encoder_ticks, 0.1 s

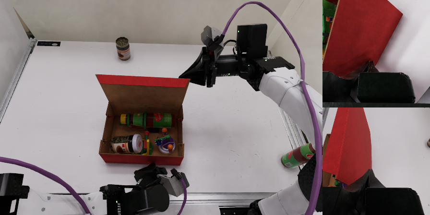R joints 10 97 80 -20 -72 -34, 370 -81 249, 8 98 -19, 100 -8 -2, 0. L joints -82 92 32 19 -41 15, 166 0 39, 73 -46 -50, -68 -41 -61, 3. Camera -1 5 702, 51 -4 -86, -2 -100 4
2163,3150,2955,1825,1228,1658,0,1119,3090,2406,2265,1587,2218,3

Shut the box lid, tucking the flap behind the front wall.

2165,3151,2963,1834,1211,1655,0,1119,3090,2406,2265,1587,2218,2
